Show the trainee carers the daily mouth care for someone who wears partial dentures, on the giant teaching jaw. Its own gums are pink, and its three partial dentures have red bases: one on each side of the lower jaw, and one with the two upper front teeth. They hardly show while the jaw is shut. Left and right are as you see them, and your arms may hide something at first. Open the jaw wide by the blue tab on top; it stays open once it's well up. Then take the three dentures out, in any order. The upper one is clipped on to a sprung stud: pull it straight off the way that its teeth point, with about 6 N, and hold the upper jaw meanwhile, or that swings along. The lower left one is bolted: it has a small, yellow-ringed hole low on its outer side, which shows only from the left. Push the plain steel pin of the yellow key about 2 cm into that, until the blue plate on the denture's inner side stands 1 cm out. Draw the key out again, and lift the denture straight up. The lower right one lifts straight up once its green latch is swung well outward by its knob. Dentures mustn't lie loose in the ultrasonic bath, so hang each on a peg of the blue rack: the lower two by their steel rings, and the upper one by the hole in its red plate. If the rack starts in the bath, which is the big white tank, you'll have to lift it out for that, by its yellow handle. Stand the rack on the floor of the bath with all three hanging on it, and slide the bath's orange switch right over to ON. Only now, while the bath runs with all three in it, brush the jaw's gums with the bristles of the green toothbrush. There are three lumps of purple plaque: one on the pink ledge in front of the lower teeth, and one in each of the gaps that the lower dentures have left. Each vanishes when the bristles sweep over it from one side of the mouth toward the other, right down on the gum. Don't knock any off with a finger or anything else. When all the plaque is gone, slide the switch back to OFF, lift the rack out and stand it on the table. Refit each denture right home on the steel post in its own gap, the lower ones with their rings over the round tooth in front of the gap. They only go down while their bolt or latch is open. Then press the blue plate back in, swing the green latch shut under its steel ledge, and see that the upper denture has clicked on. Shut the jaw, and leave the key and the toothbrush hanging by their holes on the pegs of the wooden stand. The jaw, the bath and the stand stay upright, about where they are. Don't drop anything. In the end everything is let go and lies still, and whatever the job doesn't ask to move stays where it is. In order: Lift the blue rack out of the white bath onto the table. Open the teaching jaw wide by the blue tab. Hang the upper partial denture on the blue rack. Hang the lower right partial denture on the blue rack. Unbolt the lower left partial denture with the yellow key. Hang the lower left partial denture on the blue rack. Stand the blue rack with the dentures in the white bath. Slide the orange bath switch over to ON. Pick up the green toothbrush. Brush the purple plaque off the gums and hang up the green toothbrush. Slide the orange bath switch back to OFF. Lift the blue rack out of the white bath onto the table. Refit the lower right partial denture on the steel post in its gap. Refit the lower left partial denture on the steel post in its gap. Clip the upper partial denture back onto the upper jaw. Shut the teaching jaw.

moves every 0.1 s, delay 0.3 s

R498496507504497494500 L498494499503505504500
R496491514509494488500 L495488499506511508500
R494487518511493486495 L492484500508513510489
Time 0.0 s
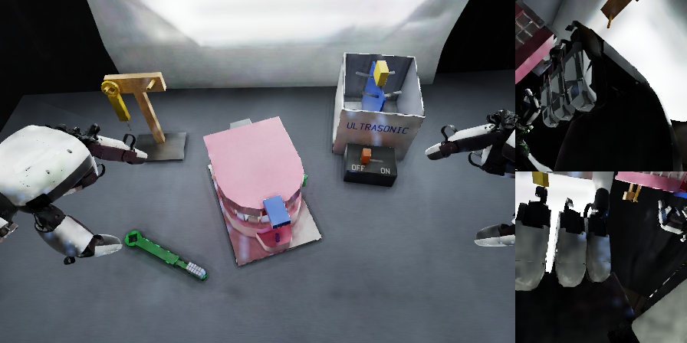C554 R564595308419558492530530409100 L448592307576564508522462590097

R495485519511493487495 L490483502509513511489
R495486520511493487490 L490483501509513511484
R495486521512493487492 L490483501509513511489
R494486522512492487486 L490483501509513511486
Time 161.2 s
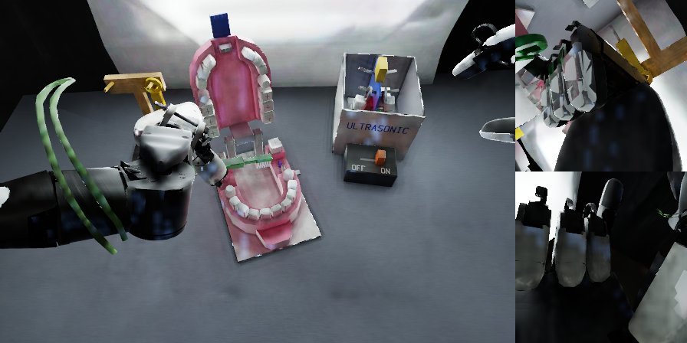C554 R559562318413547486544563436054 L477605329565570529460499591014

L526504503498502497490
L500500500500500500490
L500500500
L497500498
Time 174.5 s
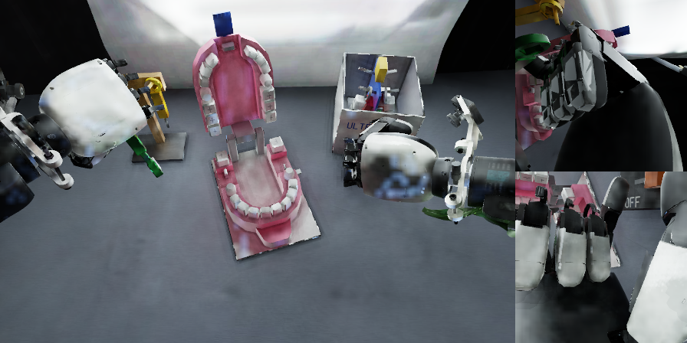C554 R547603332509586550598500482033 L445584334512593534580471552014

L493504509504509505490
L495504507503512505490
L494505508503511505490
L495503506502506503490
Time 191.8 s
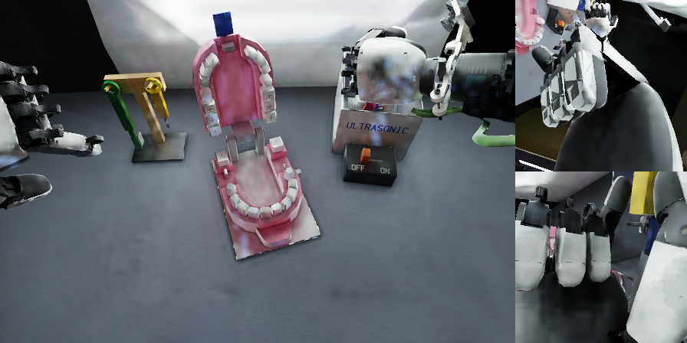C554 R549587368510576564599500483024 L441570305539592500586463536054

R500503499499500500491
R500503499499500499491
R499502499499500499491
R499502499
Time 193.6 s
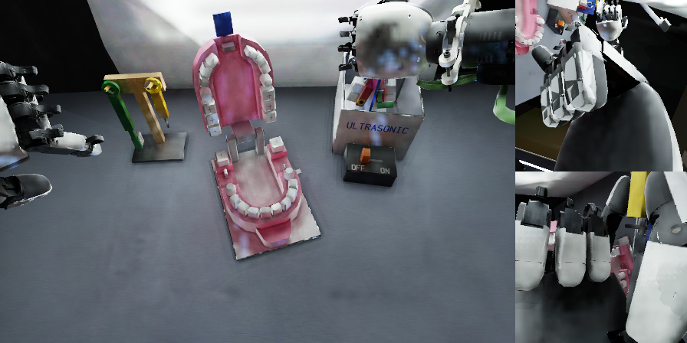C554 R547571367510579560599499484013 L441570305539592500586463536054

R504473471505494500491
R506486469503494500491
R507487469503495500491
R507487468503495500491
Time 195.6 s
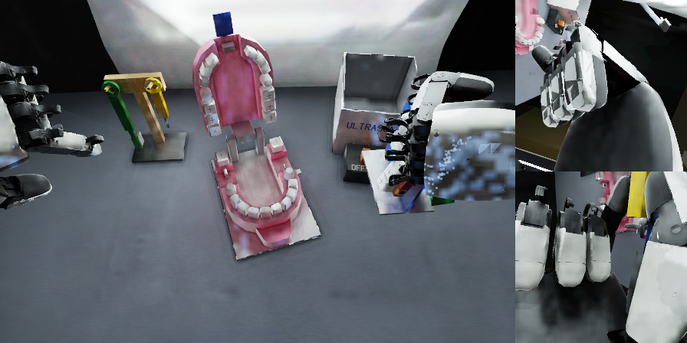C554 R545570314498577564600497505013 L441570305539592500586463536054

R495510487
R494506490500498503491
R495503492503498502491
R496504492502498502491
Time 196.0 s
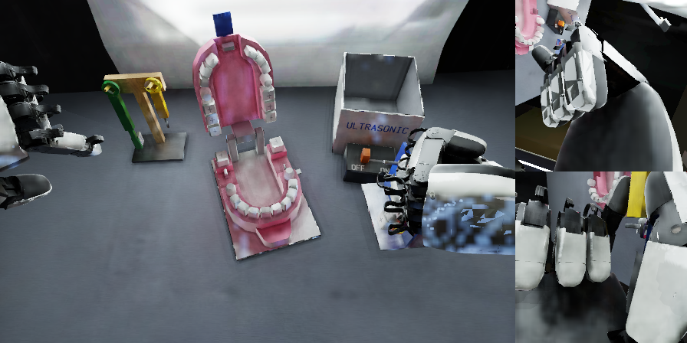C554 R545580306498578563600497507013 L441570305539592500586463536054

R496503493502498502491
R496500496503498503491
R496499497503499503491
R497498498503499502491
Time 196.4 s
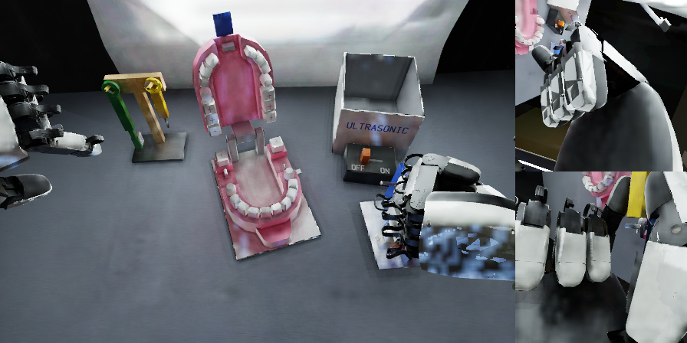C554 R545584303497578563600497509013 L441570305539592500586463536054

R497498498503499502491
R497497499503499502491
R497496500503499502491
R497493502503499502491
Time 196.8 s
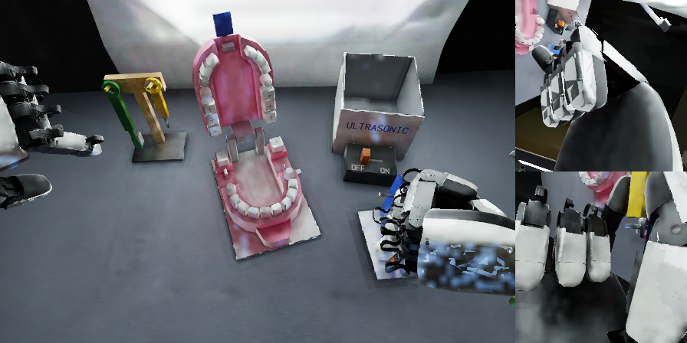C554 R545587301497578562600497509013 L441570305539592500586463536054

R497491503503499502491
R497490504504499502491
R498490505504499502491
R498490504504500502491
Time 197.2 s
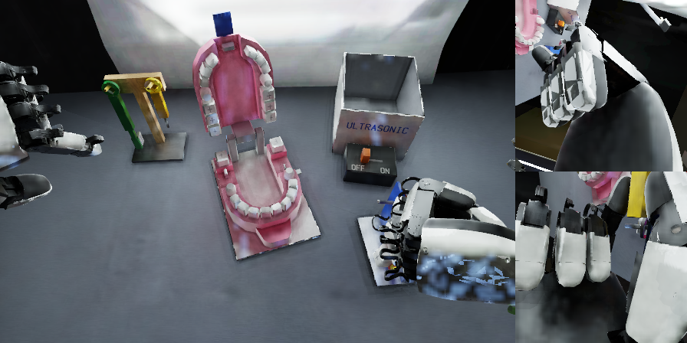C554 R545588300496579561600498509013 L441570305539592500586463536054

R498492503503500502491
R500495503
R499497501
hold
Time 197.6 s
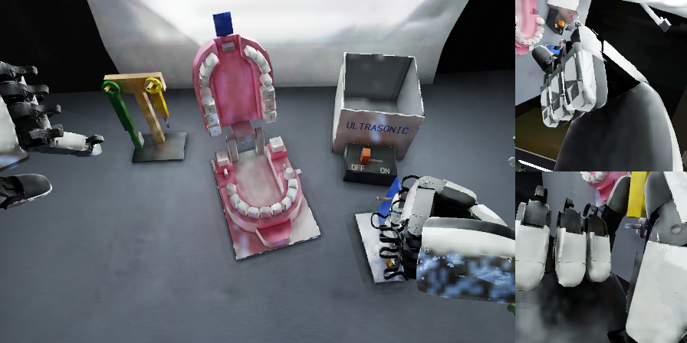C554 R544587300495577563600498510013 L441570305539592500586463536054

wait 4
R500504501
R500507501499499499491
R499510500
R500510501498498499491
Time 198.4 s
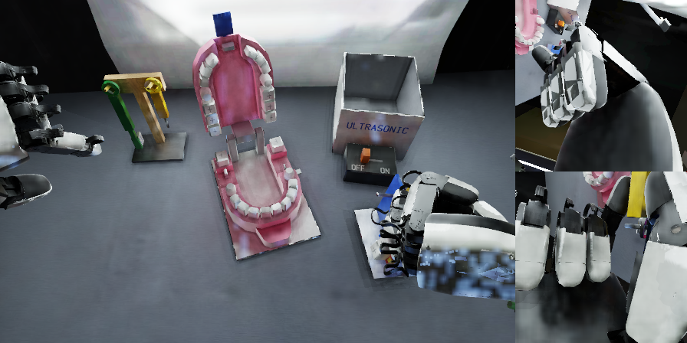C554 R544585301494576565600500510013 L441570305539592500586463536054

R500507500
R500507500
R500508499
R500508499500500499520
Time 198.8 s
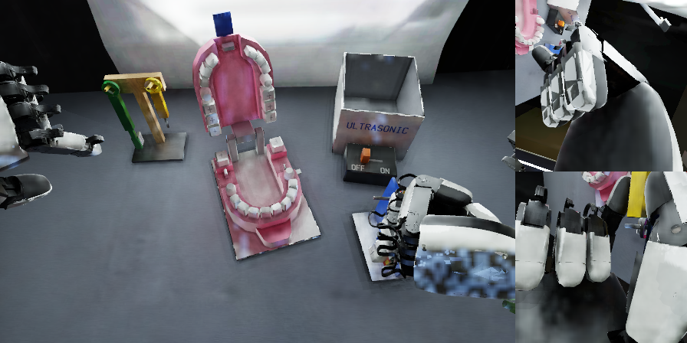C554 R544588301493578563599499511013 L441570305539592500586463536054

R500505499499500499520
R500503499499500500513
R502505499499501499510
R503507498498501498507
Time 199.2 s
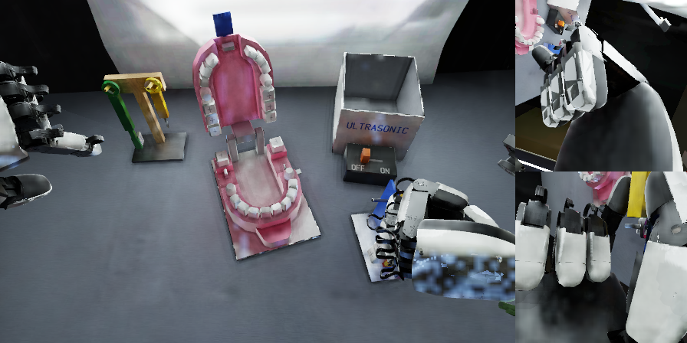C554 R543589301492576564599500512018 L441570305539592500586463536054

R503508497497501498506
R502506498498500498505
R501504498499500499505
R501502499
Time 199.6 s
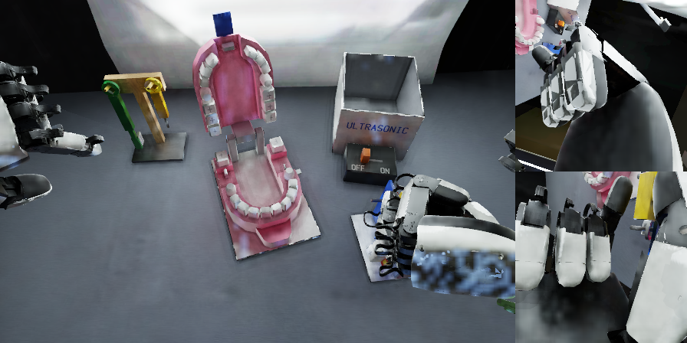C554 R543589302493576564599500512023 L441570305539592500586463536054

hold
hold
hold
R501488491
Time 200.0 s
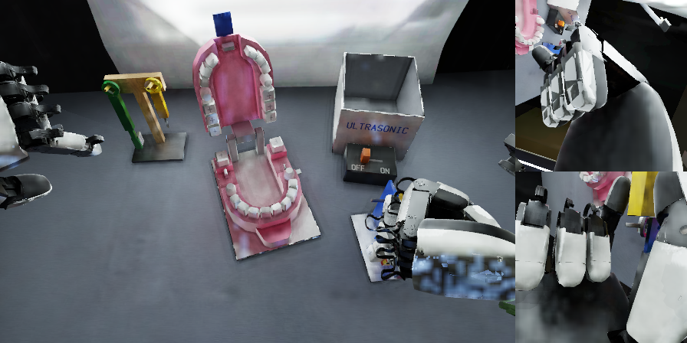C554 R544589301493577563599499512024 L441570305539592500586463536054

R503477481499501501500
R507477484494504506500
R512483492490508510500
R514488498490509511500
R513491499489509512500
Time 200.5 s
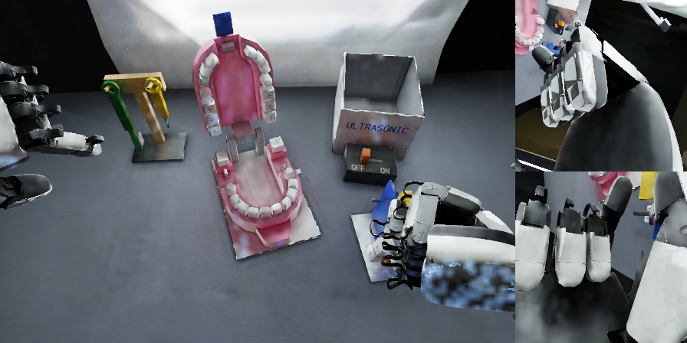C554 R544585296491580559599503510024 L441570305539592500586463536054

R510494498489509512500
R509496498489509511500
R508498498488509511505
R507498498489509512505
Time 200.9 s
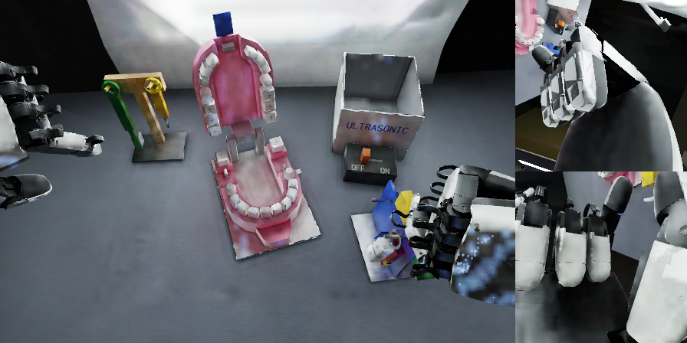C554 R549582295485587547598520495024 L441570305539592500586463536054

R507499499489509512505
R508501499488508512505
R508502500489509511505
R508503501490509511505
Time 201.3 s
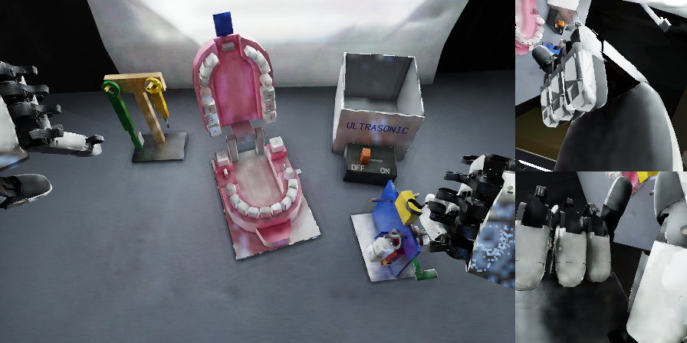C554 R551582294475591532592533477025 L441570305539592500586463536054

R507504500489509512506
R507506500489509511505
R506507501489510511505
R506507501488510511505
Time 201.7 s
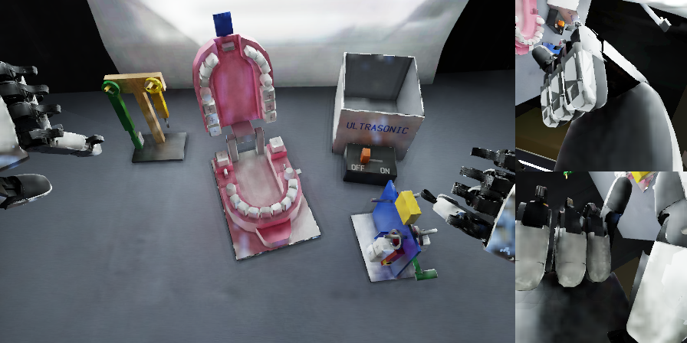C554 R554583293463591521581542460026 L441570305539592500586463536054

R506508500489510511506
R506508501489510511506
R505510500488510511506
R505510501489511511505
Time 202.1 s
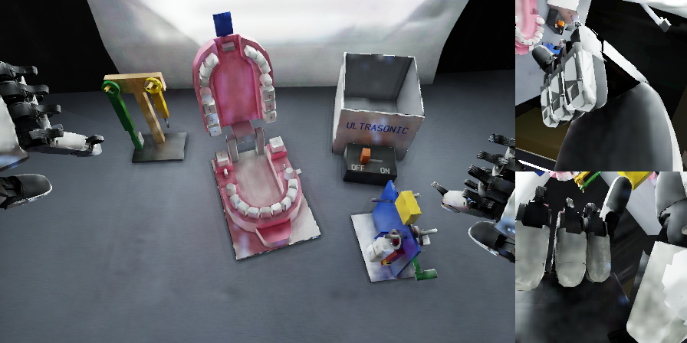C554 R557586293452587512567545442027 L441570305539592500586463536054

R504511501489511510506
R503512501488511510506
R502513501488511510506
R501513501488511509505
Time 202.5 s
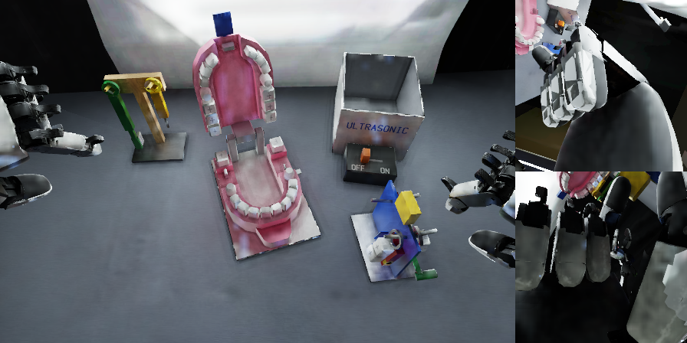C554 R559589294440580506550543425028 L441570305539592500586463536054

R499514500488511509505
R498513500488511510505
R496512501489510510505
R497510502491508508500
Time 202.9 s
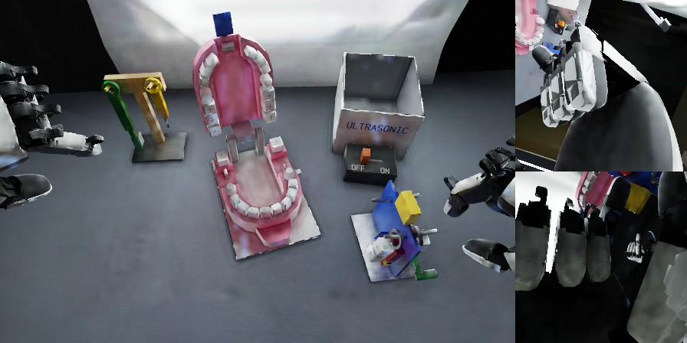C554 R559594294430571503532534412029 L441570305539592500586463536054

R497508502493507506500
R497507502493507506500
R496507501493507507500
R497508501493507506500
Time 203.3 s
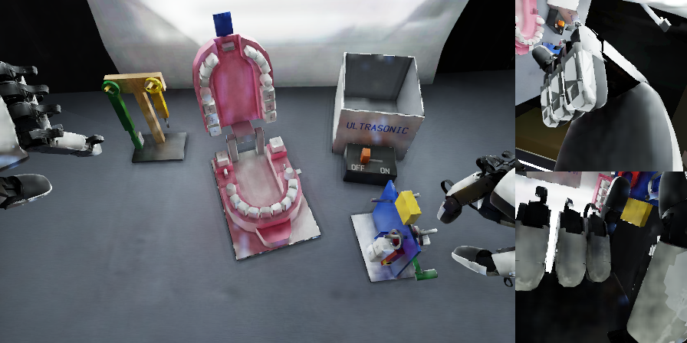C554 R559598294423564503517525405030 L441570305539592500586463536054

R498506501495505505500
R498503501498502502500
hold
hold
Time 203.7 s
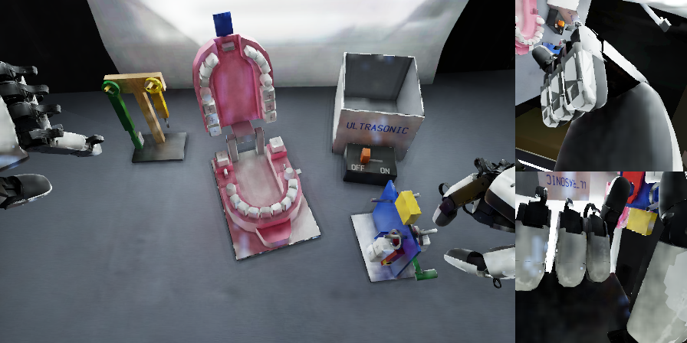C554 R558600294419558504507517402030 L441570305539592500586463536054

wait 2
R494504503498498500500
R489508504496496500500
R488509504496496500500
R490508502498497500500
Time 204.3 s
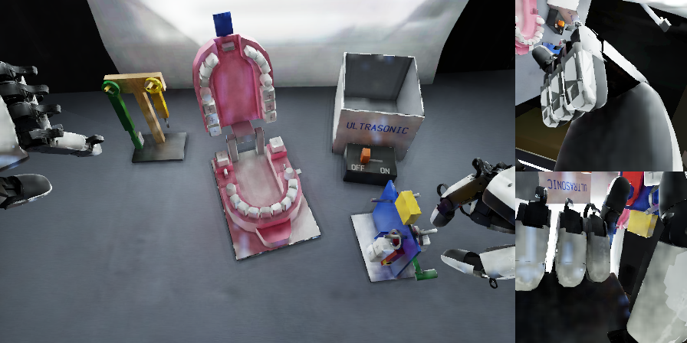C554 R557602295418557503506515401030 L441570305539592500586463536054

R491507501
R492506500
R493504499
R496502499500500500469
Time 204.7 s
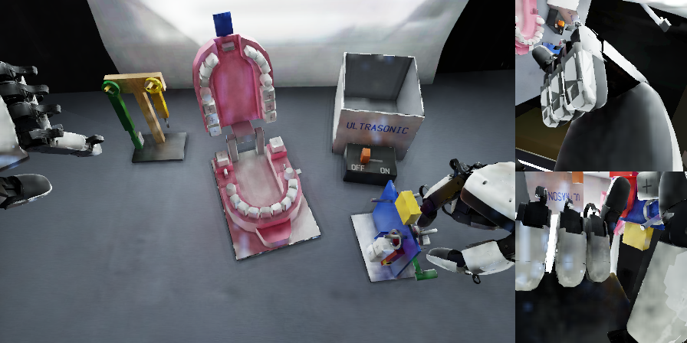C554 R553604296418558498511512401030 L441570305539592500586463536054

R498501500500500500469
R499500500499500500482
R499500500499500500484
R499500499500500500484
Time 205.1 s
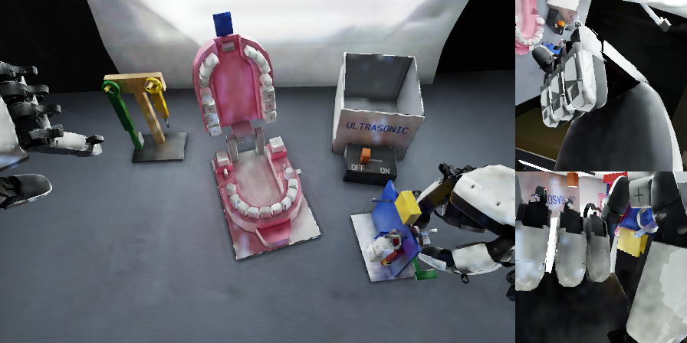C554 R552605296418558498511512401020 L441570305539592500586463536054

R499500499500500501484
R500496500
R500492499
R500493500
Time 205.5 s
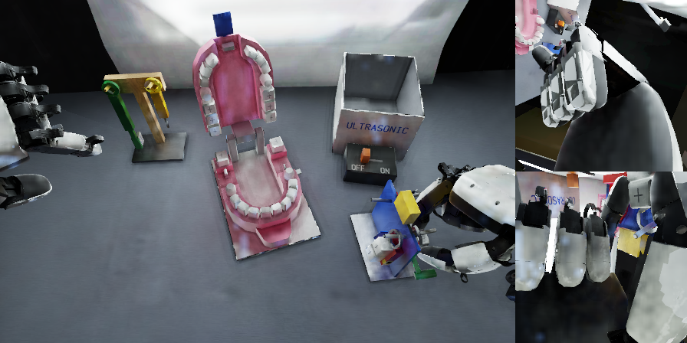C554 R551605296418558498511511401020 L441570305539592500586463536054

R500495501
R500497501
R500498501
R499498501
R500497501
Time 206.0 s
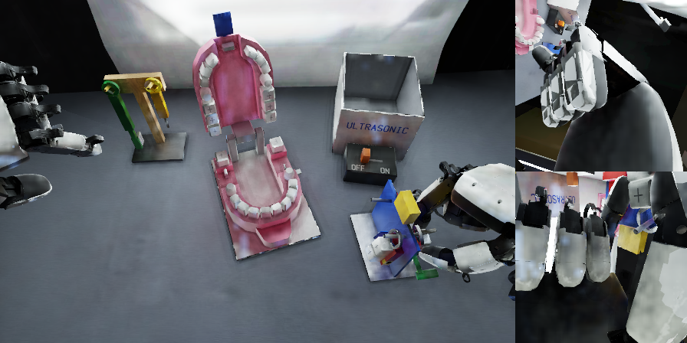C554 R551604295418557497511511401020 L441570305539592500586463536054

R500498500
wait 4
R504498500
R509497500
R513496502
R516496503
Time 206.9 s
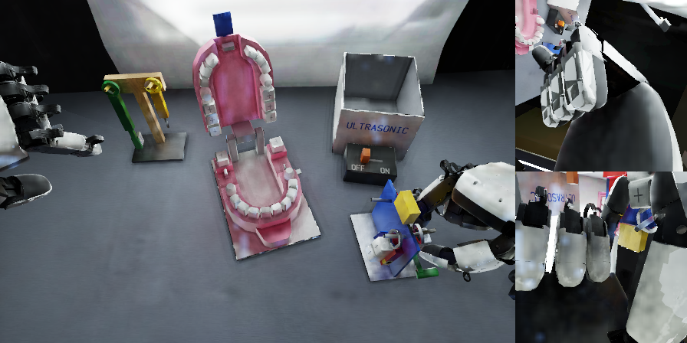C554 R551604295418557497511511401020 L441570305539592500586463536054

R518495503
R520495504
R519490506503497494490
R517485507504494490490
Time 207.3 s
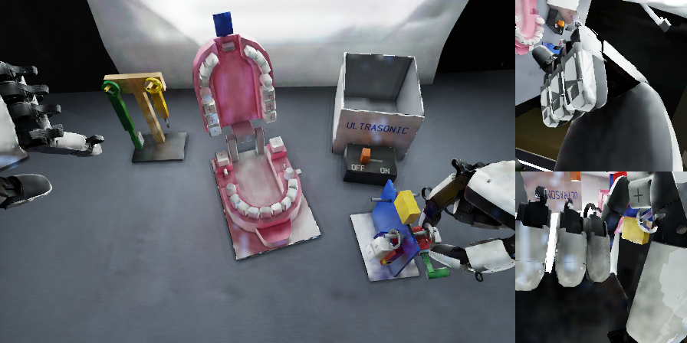C554 R555602295417556497511510401020 L441570305539592500586463536054

R511479508506491488490
R506476510508490487490
R501475508509488487490
R499475506508487488490
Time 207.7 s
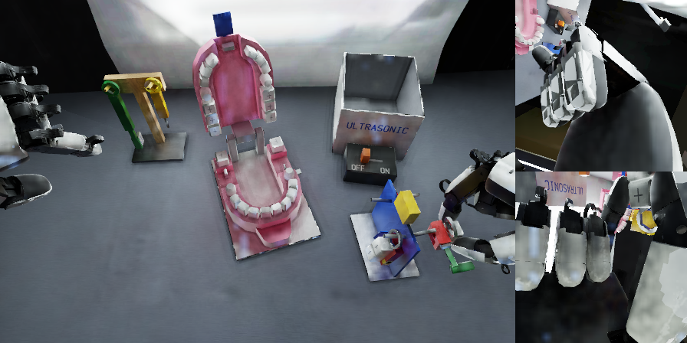C554 R561598297424564493520513403020 L441570305539592500586463536054

R497475506509486489490
R496476506509486490490
R495479506510486491490
R494481507510486491490
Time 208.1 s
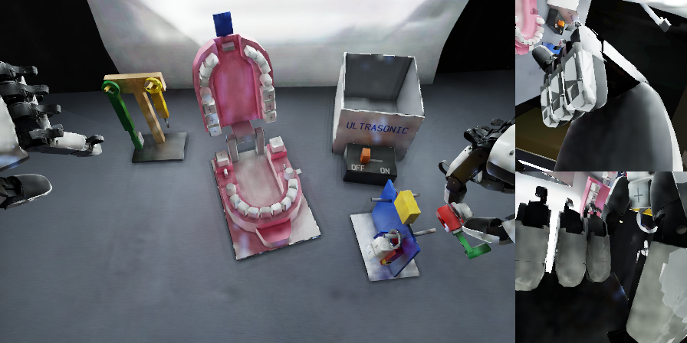C554 R559589299437577488541520411020 L441570305539592500586463536055

R492483508510486491490
R491484510511486492490
R490487512511485492490
R489490515511485492490
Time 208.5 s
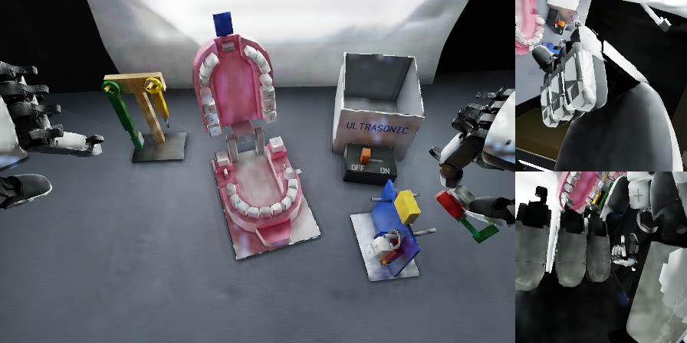C554 R555581300450585486562524425020 L441570305539592500586463536055

R487492519511486491490
R484494521511486491490
R479496525512485491490
R476498526511485491490
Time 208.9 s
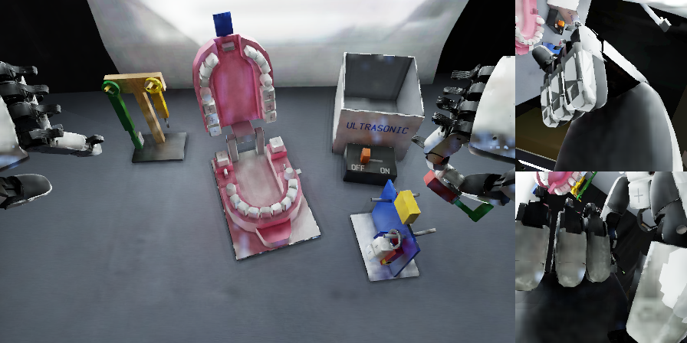C554 R551577304462592489578526443020 L441570305539592500586463536055

R472501527511485491490
R468503528512485491490
R465508525510485492490
R462511522509485492490
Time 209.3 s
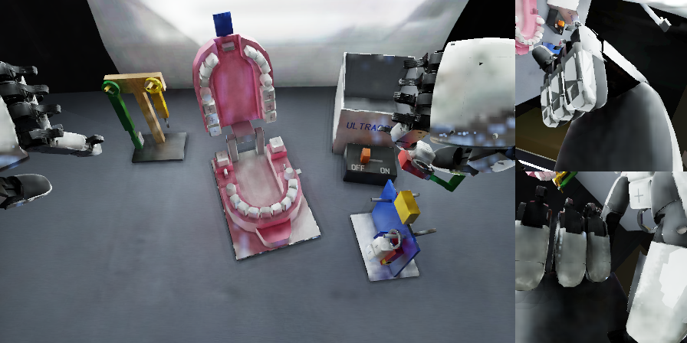C554 R544576312474596495590523462020 L441570305539592500586463536055

R472508513506490495490
R471510511506490497490
R470515513507488496490
R476515512505491496490
